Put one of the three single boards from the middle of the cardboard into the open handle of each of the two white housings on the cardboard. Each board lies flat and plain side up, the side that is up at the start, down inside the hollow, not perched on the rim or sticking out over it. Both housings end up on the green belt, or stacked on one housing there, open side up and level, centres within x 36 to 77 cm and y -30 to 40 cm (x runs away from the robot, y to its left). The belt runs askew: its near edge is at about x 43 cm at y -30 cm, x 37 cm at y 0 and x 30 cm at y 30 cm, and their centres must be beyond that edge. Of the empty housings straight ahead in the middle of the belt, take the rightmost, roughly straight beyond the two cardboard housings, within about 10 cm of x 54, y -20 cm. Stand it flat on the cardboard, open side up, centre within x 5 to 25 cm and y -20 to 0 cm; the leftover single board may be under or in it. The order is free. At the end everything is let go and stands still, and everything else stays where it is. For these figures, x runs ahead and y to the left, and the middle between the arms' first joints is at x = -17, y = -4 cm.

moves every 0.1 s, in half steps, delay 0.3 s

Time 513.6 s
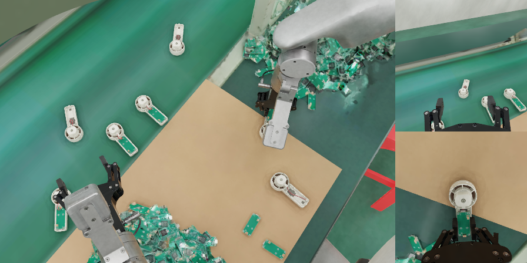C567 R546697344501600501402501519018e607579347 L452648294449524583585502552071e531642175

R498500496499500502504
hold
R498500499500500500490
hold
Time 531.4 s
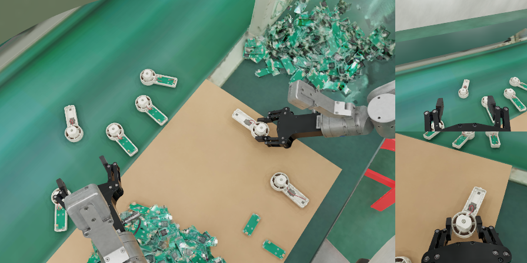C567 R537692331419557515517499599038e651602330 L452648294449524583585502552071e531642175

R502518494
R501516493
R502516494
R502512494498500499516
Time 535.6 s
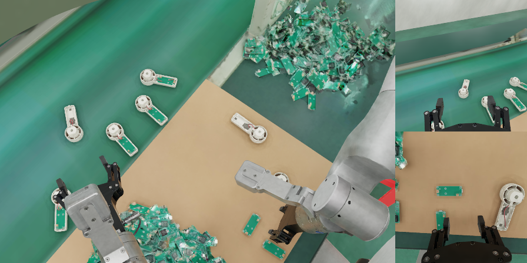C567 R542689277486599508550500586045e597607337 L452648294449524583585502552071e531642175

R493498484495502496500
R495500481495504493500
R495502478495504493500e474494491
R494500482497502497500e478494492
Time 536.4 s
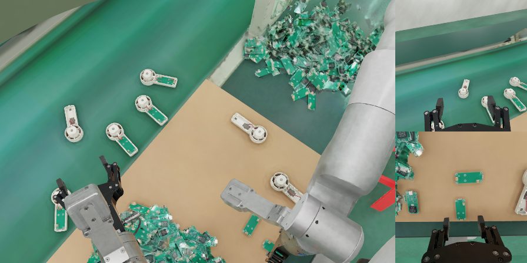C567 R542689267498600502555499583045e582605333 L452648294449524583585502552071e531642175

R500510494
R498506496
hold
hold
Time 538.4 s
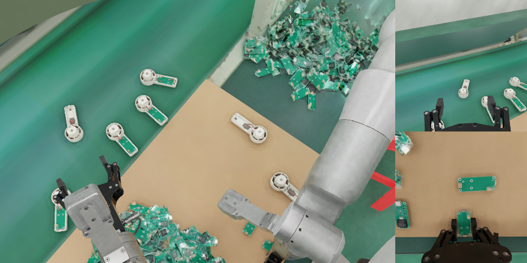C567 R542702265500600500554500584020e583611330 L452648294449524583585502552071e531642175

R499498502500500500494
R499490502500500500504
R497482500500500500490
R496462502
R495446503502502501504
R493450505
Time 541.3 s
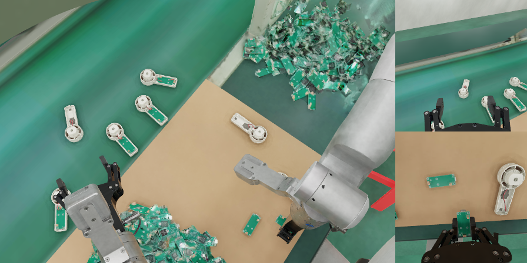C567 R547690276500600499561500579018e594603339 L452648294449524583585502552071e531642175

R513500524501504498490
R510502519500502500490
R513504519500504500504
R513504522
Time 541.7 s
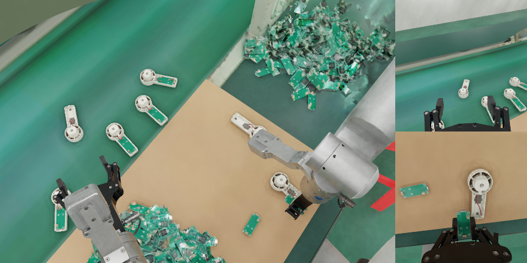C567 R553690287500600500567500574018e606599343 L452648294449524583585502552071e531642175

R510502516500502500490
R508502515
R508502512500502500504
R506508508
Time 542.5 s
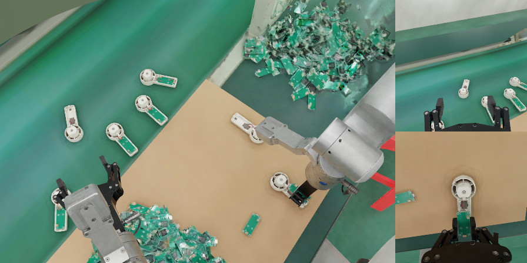C567 R556691293500600500569501572018e612596344 L452648294449524583585502552071e531642175

R503504500501500498490
hold
R503502497500500500504
R503502497
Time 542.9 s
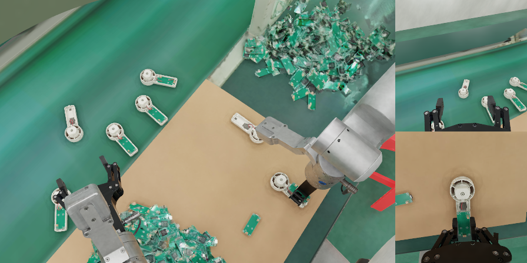C567 R556692294500600500570500572018e612597344 L452648294449524583585502552071e531642175

R504502498498500499490
R504502498
R503502500500500500504
hold
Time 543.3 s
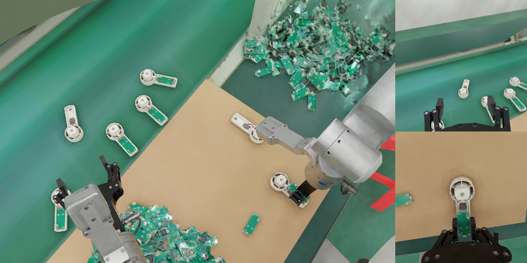C567 R556692294500600500570500572018e612597344 L452648294449524583585502552071e531642175

R503502497498500499490
R503502497
R501502498500500500504
hold
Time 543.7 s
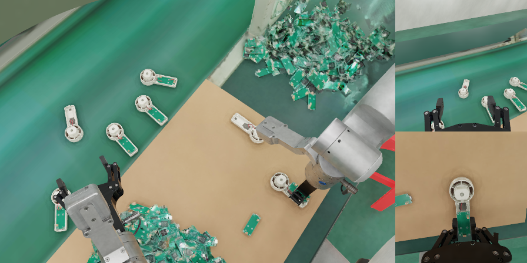C567 R556692294500600500570500572018e612597344 L452648294449524583585502552071e531642175

R501508498500500500490
R501514498
R501518498500500497504
R503518497
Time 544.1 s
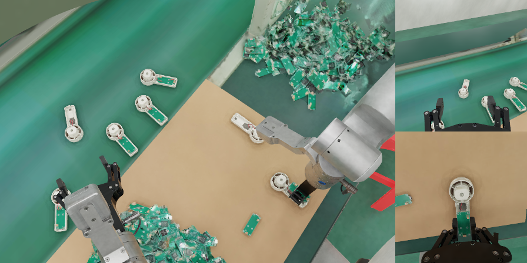C567 R556692294500600500570500572018e612597344 L452648294449524583585502552071e531642175

R503516497498498499490
R503516497
R503514497500500500504
R504512495
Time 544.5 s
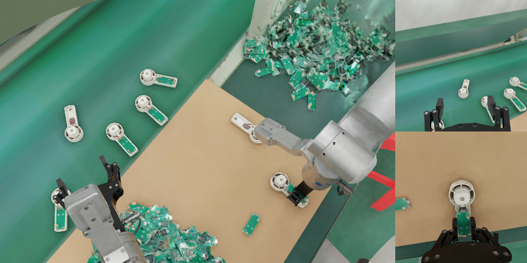C567 R556695294500600500570500571018e611598343 L452648294449524583585502552071e531642175

R504508495498500499490
R503504497e505510497
R503502497500500500504e505510497
R503502497
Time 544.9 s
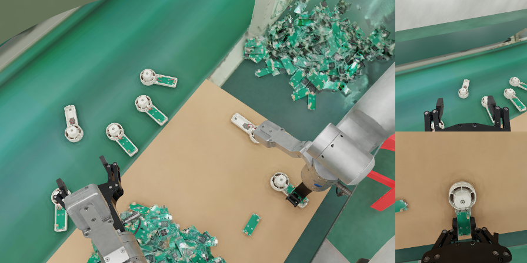C567 R556697294500600500570500572018e611599343 L452648294449524583585502552071e531642175

R503502497500500500490
hold
R503502500498500499504
hold
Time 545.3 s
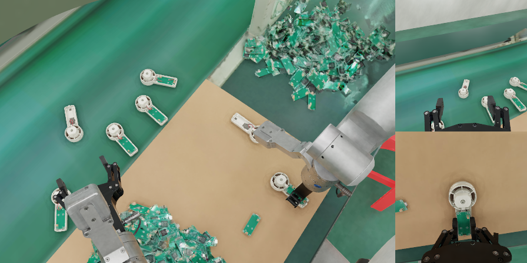C567 R556697294500600500570500571018e612600342 L452648294449524583585502552071e531642175

R500500500500500500490
hold
R501500498500500500504
R501500498500500500514
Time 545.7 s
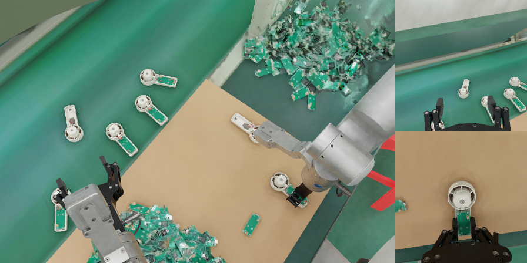C567 R556698294500600499570500571018e612600342 L452648294449524583585502552071e531642175

R500500500500500500509
R500500500500500500506
hold
hold
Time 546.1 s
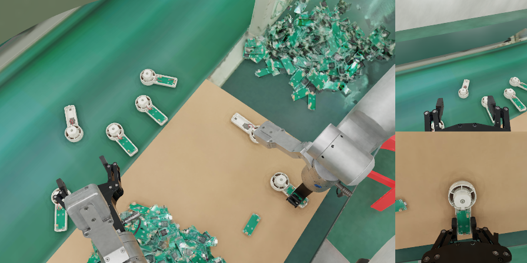C567 R556698294500600499570500571024e612600342 L452648294449524583585502552071e531642175

hold
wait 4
R500500500505498504515
R500500500511496509515
R505502497516494516510
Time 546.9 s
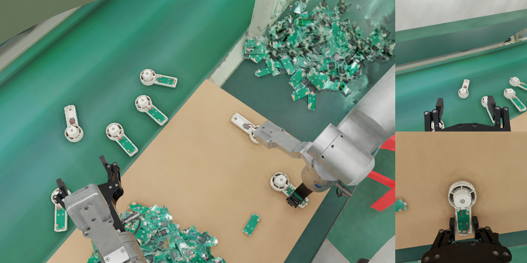C567 R556698294500600499570500571027e612600342 L452648294449524583585502552071e531642175

R504502495519492521500
R508502494520490522500
R508502494520490522500
R509506492519492521500e491510495
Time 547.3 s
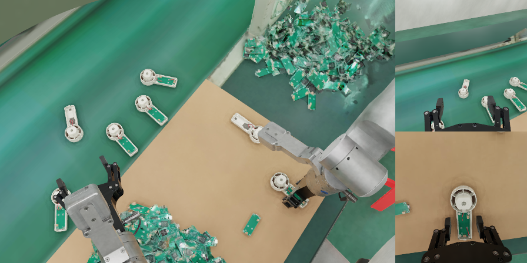C567 R554697295489599510568500574041e613601342 L452648294449524583585502552071e531642175

R508508494519492524500e490516494
R505510494519490524500
R509516492519492521500
R509516492511494515500
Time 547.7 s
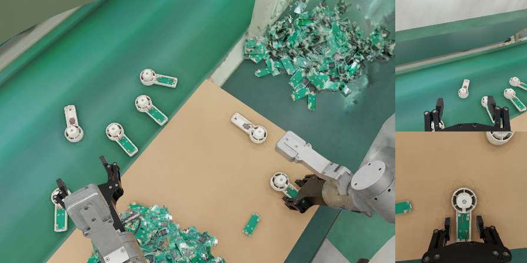C567 R554697296473593523564500577041e613603341 L452648294449524583585502552071e531642175

R509514489506494508500e538532482
R504506498505498504473e537524487
R515510497500502497473
R504504498498500499482
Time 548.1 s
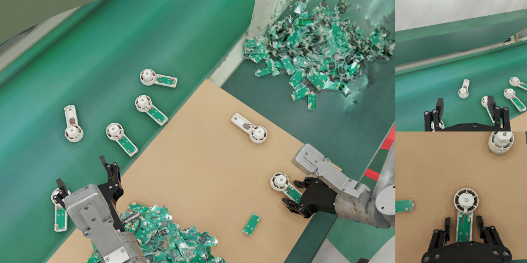C567 R553698295454583533559500581041e613608339 L452648294449524583585502552071e531642175

R500502500500500500489
R500500500500500500490
R501500498500500500490
R501492498
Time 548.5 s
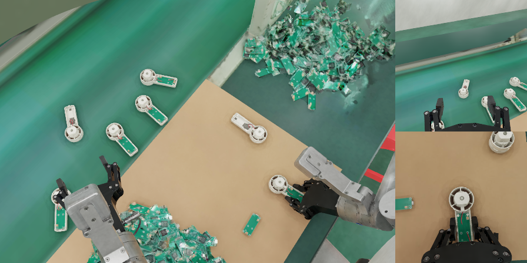C567 R554699295454582534559500581026e617611338 L452648294449524583585502552071e531642175

R500482500
R497460500
R499440502e540488502
R496440502e563498493
R504454501
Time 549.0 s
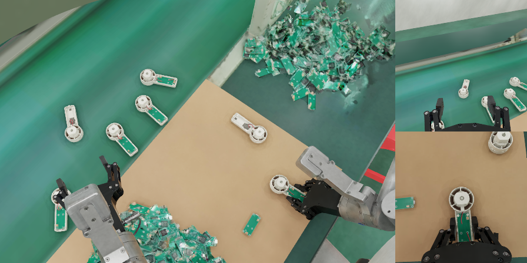C567 R555698295454582534559500581026e617610338 L452648294449524583585502552071e531642175

R507478498
R509498495
R507504495e499498502
R503502497e488492508
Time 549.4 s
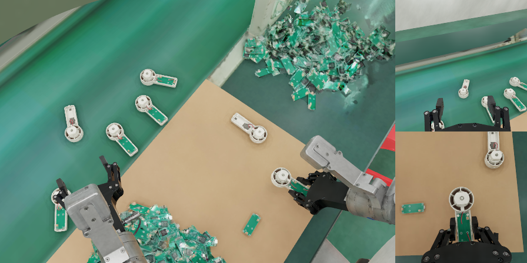C567 R553686296453582534558500581026e629610336 L452648294449524583585502552071e531642175

hold
hold
Re489494507
Re487490510
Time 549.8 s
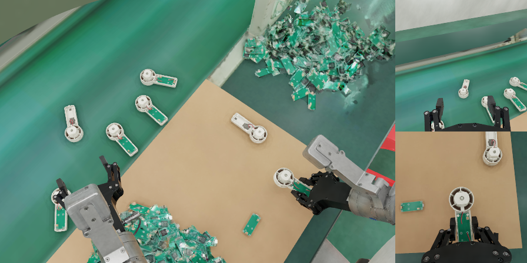C567 R554686295454582534559500581026e632611334 L452648294449524583585502552071e531642175

Re485490511
Re485490511
R494500510
R486500522
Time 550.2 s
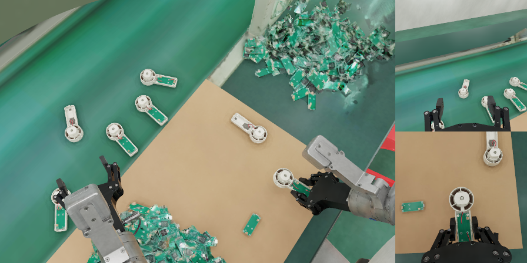C567 R554686295454582534559500581026e633611334 L452648294449524583585502552071e531642175

R473498545
R463498560
R458496569e510482506
R458494569e510486503
R464498564
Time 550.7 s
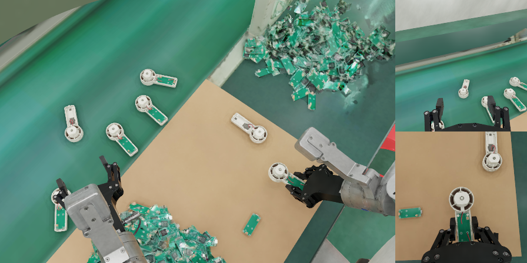C567 R551686300455583533558500581026e633609335 L452648294449524583585502552071e531642175

R462498564
R460496566
R460496566
R460496566
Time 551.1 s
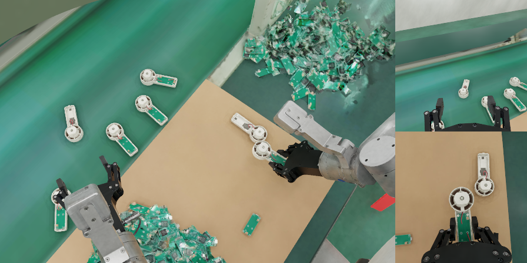C567 R544686311454583533558500581026e634606336 L452648294449524583585502552071e531642175

R457496566
R457494563502502501490
R457494563e487502503
R456494562e486506501
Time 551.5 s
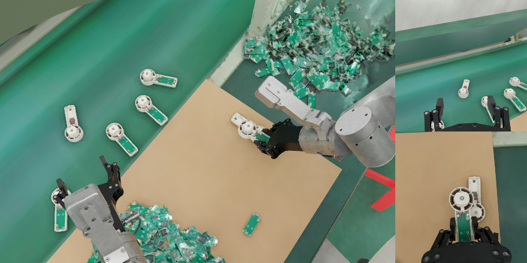C567 R537686323455583533559500581026e633603338 L452648294449524583585502552071e531642175

R461500559
R461500559
R459496562
R456494562
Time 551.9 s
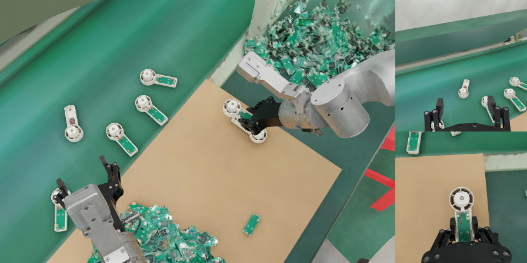C567 R528686337455582534559499581026e629603339 L452648294449524583585502552071e531642175

R457494561
R457494561499502502490
R457496561
R456494562e467510499
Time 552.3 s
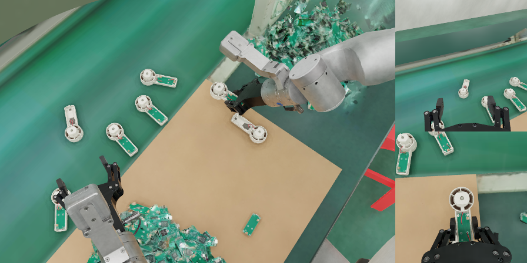C567 R520686349455583534559500581026e624603341 L452648294449524583585502552071e531642175

R457494561e466512497
R458498556
R461500556
R457492561
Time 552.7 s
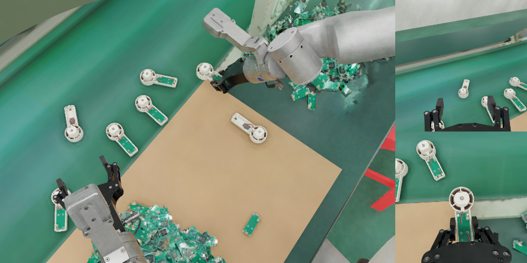C567 R513686361455583534560500580026e619603341 L452648294449524583585502552071e531642175

R457494561
R455494559
R457496558
R466508544
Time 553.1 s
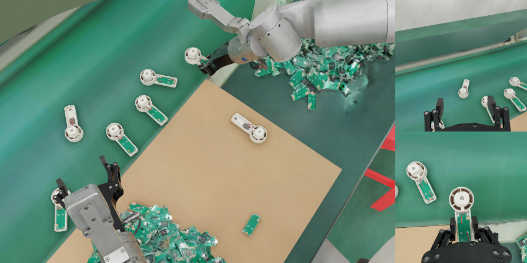C567 R505686374455583533560501580026e610603341 L452648294449524583585502552071e531642175

R475520533
R484534516e469520484
R493534505e482524485
R498536493
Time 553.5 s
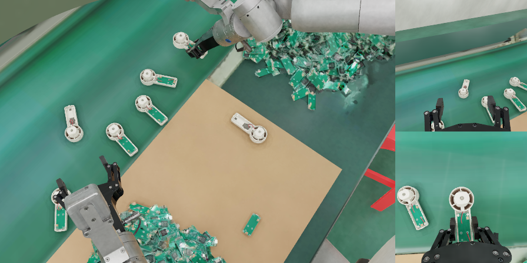C567 R498688384455583533560501580026e600603340 L452648294449524583585502552071e531642175

R498524496
R497518497
R497518497
R498518496
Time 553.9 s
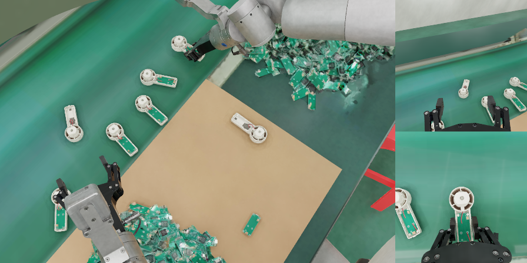C567 R497694386455583534560500580025e596607338 L452648294449524583585502552071e531642175

R498516496
R500514497
R500514497
R497514497
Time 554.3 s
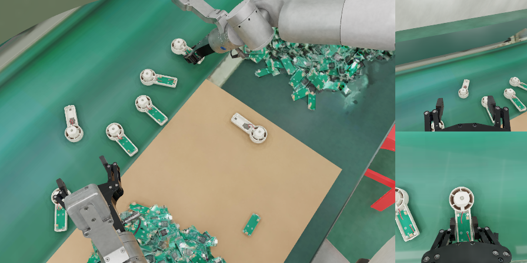C567 R497697386455582534560500580025e595608336 L452648294449524583585502552071e531642175

R498510496500500500517
R498504496500500500517
R500502497500500500512
hold
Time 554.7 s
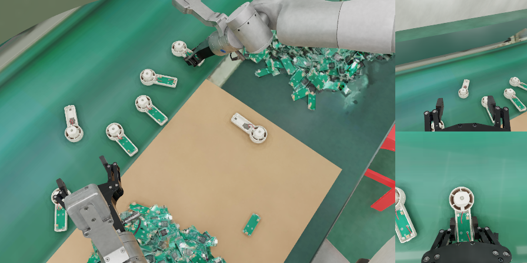C567 R497699386455582534560500580027e594609336 L452648294449524583585502552071e531642175

hold
hold
hold
hold
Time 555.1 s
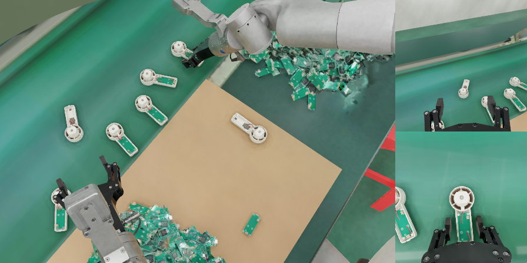C567 R497699386455582534560500580040e594609336 L452648294449524583585502552071e531642175

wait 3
R500488500
R500474500
R500448503500500500530
R499428504502500501530
R507424495502500501519
R517430483500500503505
R524440478
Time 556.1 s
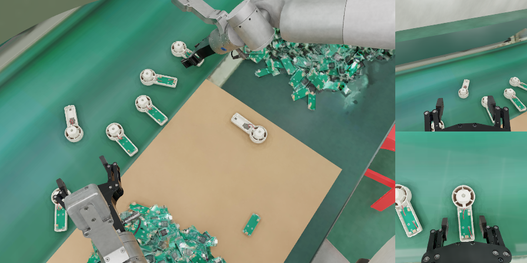C567 R497694385455583533560500580058e597607338 L452648294449524583585502552071e531642175

R528450476
R520464483e534500503
R512476489e521504500
R508490494
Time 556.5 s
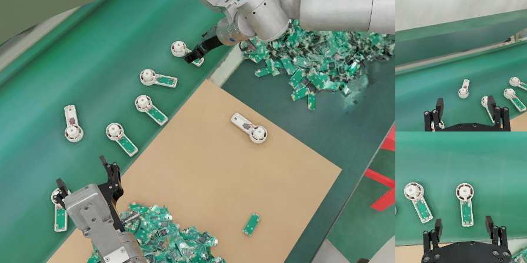C567 R501681380455583534560501580070e605603341 L452648294449524583585502552071e531642175

R504496498
hold
hold
hold
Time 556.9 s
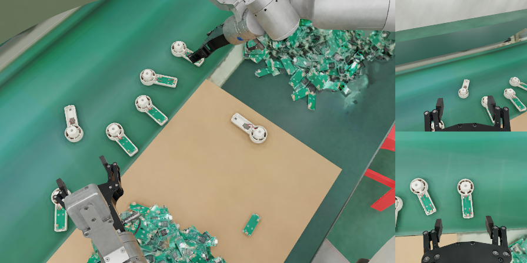C567 R503677378454582534560501580070e610603341 L452648294449524583585502552071e531642175

hold
hold
hold
hold
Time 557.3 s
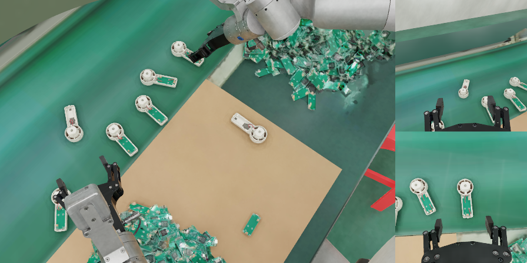C567 R503677378454582534560501580070e610603341 L452648294449524583585502552071e531642175

hold
hold
hold
hold
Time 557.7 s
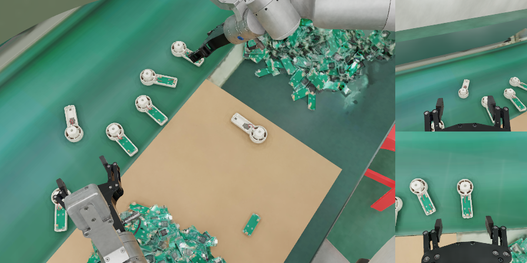C567 R503677378454582534560501580070e610603341 L452648294449524583585502552071e531642175

hold
hold
hold
hold
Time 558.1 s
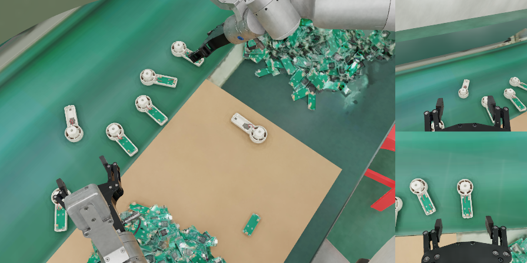C567 R503677378454582534560501580070e610603341 L452648294449524583585502552071e531642175

done
